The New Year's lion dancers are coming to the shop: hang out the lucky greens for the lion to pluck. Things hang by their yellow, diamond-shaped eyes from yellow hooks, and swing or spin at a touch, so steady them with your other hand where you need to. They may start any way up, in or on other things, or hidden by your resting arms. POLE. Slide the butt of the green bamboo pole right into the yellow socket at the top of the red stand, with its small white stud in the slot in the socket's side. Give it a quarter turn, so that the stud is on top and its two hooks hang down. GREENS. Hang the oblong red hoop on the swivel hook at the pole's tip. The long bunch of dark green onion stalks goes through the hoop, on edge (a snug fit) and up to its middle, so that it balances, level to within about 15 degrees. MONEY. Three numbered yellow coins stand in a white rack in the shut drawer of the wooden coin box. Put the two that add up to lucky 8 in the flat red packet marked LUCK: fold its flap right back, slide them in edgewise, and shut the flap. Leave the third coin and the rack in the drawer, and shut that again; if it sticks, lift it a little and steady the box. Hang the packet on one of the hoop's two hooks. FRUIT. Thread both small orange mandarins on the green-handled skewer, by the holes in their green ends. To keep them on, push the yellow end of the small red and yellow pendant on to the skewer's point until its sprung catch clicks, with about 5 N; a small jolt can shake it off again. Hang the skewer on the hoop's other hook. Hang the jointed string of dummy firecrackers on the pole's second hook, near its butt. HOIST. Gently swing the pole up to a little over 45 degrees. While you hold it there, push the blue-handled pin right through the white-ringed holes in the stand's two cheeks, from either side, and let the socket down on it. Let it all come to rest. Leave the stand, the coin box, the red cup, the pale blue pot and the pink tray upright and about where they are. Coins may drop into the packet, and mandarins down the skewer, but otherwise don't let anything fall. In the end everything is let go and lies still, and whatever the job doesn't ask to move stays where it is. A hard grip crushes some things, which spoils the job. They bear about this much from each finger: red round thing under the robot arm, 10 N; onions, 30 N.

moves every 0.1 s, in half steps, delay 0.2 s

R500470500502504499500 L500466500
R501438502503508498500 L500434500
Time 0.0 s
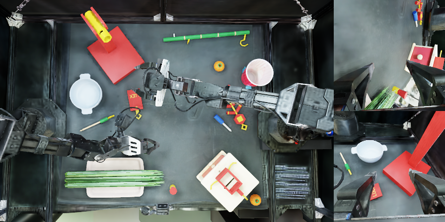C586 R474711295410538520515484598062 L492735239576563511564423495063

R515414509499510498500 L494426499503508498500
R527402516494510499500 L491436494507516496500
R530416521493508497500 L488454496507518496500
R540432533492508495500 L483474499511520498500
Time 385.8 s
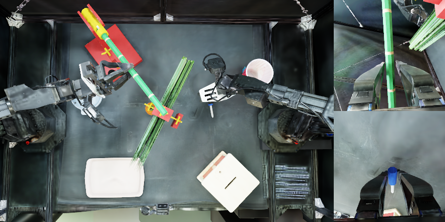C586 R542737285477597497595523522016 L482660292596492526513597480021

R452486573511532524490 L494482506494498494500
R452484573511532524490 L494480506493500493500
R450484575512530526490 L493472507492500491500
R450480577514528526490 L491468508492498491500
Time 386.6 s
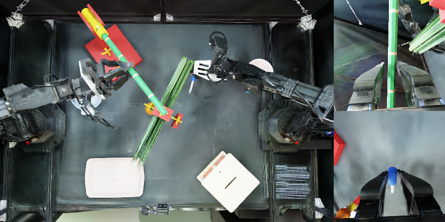C586 R527734310455587521587548491016 L482659293596493526515594470021

R461474554513514520490 L484436515495496482500
R460470552515512519490 L480434517494496483500
R453466561515514524490 L478432521490496480500
R462472548515508519490 L480436517495496482500
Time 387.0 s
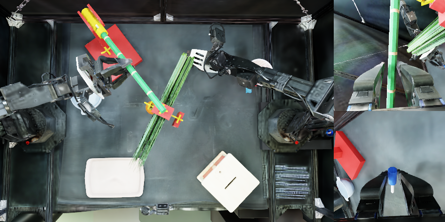C586 R520732319448579532580559485016 L481656294596491527519591464021

R460466549516508521490 L477434520495496482500
R453458556516512525490 L476432525492496479500
R463462545513510520490 L478438521494496483500
R461458546515510524490 L475436523494496483500
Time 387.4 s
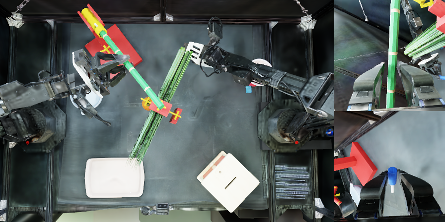C586 R514728328441570541571569485016 L480651295595488527523588458021

R452450552519510526490 L471434526492494479500
R463456543516508521490 L475442523495494482500
R462452541515508524490 L474440526494494483500
R454440546518506529490 L471438528490494480500
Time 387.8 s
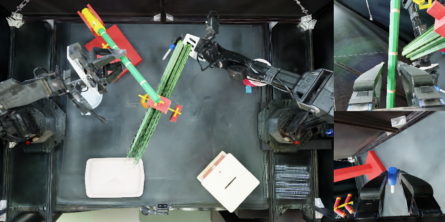C586 R507723336436558550560579486016 L479646297595484528528583452021

R463448535515504524490 L473442524495494484500
R462444534515502524490 L472446527495494484500
R455434538518504529490 L471444528492494484500
R450420544522504534490 L469442529491494482500
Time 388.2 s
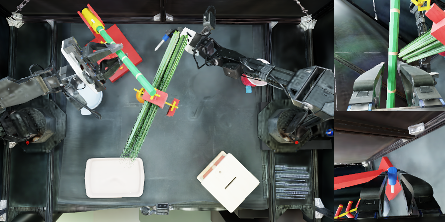C586 R502718340431548554551585489016 L477643299594482529532579448021

R449412542523504535490 L468444532492494484500
R452408536523504535490 L469448529494494483500
R454406532524502537490 L469450529495492484500
R453402523522502538490 L471456528494492487500
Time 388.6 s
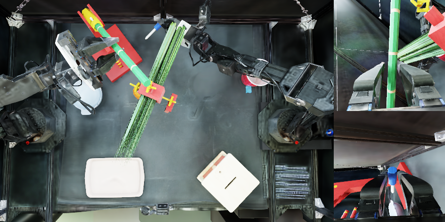C586 R494708348426529561534594497016 L475639302593478531536573442021

R455400519522500538490 L471456528494494487500
R455394512524498537490 L473460524497494488500
R456392505524498537490 L475464523498494489500
R470418498516498525490 L477470520499494491500
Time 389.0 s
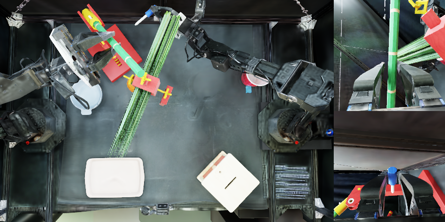C586 R488695353424507564514599506016 L474636303592476532539569439021

R471420492516498525490 L477470520500492493500
R470414493517498527490 L477470520500492493500
R465406487518496531490 L477470520499494491500
R467412481516496528490 L477470520499494491500
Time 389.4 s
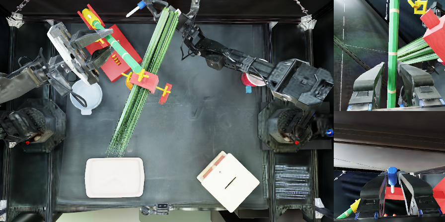C586 R483685353424491564501599515016 L473635304591476533540568438021

R476428482513498520490 L479470518500494493500
R478438481511498517490 L479474518500492493500
R479442482511498514490 L480474517503492493500
R480446480511498514490 L479476516501494494500
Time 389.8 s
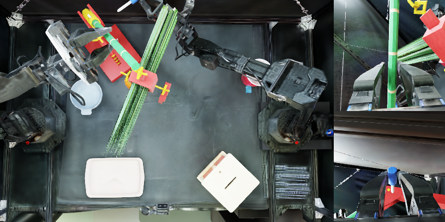C586 R479677352425479563489598519016 L473634305591475533541566437021

R483450480510500512490 L483478514501494494500
R485458481508500509490 L484480512501494494500
R484462479507498507490 L489488509
R485462481509498506490 L493494504
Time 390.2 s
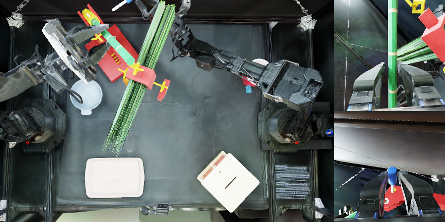C586 R476674350426475562485597521016 L471632306590473535544566438021

R485462481509500506490
R485464481507500507490
R488464481506500506490
R493466485506498506490
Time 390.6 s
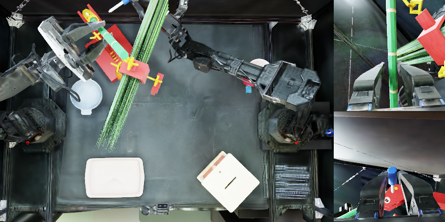C586 R474673349426473562484596522016 L470631307589472536545566439021

R498466489508500505490
R499466491508500505490
R499466491506500506490
R499468491506498506490
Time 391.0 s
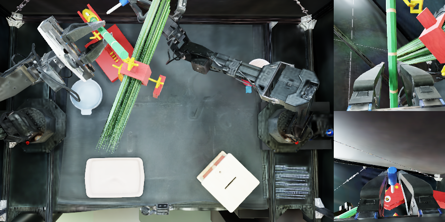C586 R473673348426473562484596522016 L470631307589472536545565439021

R499472491505498504490
R500476493
R501478494
R501482497
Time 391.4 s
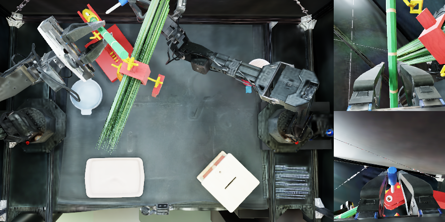C586 R473671347426472561483596524016 L470631307589472536545565439021

R502486499
R502492499
hold
hold
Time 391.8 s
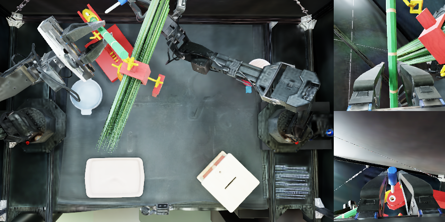C586 R473669347426470561482595524016 L470631307589472536545565439021

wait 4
R497504495
R494504490
R494506487
R493506485
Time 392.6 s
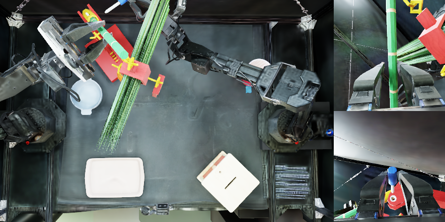C586 R472668346426470561482595525016 L470631307589472536545565439021

R491508487
R494510490
R497512495
R499512498
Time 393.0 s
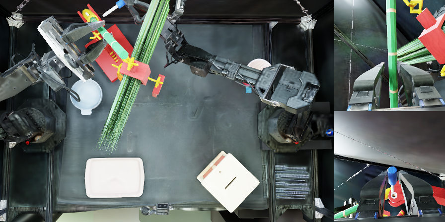C586 R471668343426470560481595525016 L470631307589472536545565439021

R499512503
R499514503
R499512503
R498512501
R498512501
R498510501
R498510501
R498510501
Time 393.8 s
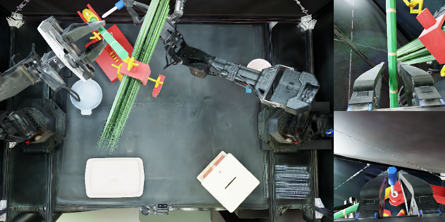C586 R471668343427469561481595525016 L470631307589472536545565439021

R500508500
R500506500
R500504500
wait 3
R496506498
R494506494502502499490
R495504496
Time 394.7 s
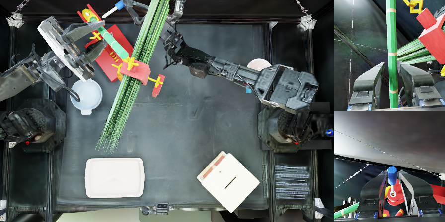C586 R471669343426470561481595524016 L470631307589472536545565439021

R498498497
R500494500
R501496502
R501496502
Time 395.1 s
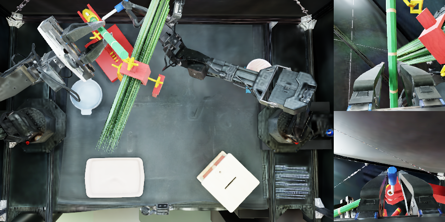C586 R470671342427470561482595525016 L470631307589472536545566439021

R501496502
R500496500
R500496500
R500496500
R500496500
R500496500
R500496500
R500496500
R498494501499498503490
R498490501500498504490
R498492501
R498494501
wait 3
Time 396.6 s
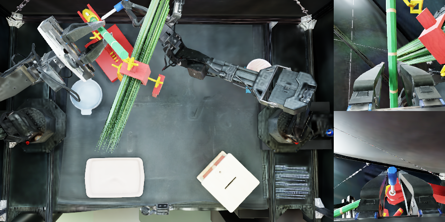C586 R470669342427469560481595526016 L470631307589472536545566439021

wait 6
R496500498
R494502494
R491500494
R489502490
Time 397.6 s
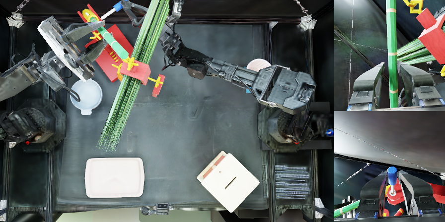C586 R469669343427469561480595525016 L470631307589472536545566439021

R488502489
R487502487
R487500487
R489502486
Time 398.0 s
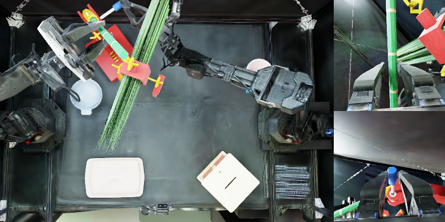C586 R469669343428468561480595525016 L470631307589472536545566439021

R490502485
R489504483
R489504483
R489504483
R490504485
R490502485
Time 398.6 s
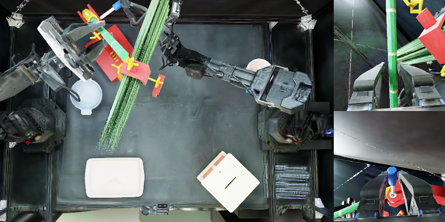C586 R469669343428468562480595525016 L470631307589472536545566439021

R490504485
R491504487
R491504487
R491504487
R491504487
R494502490
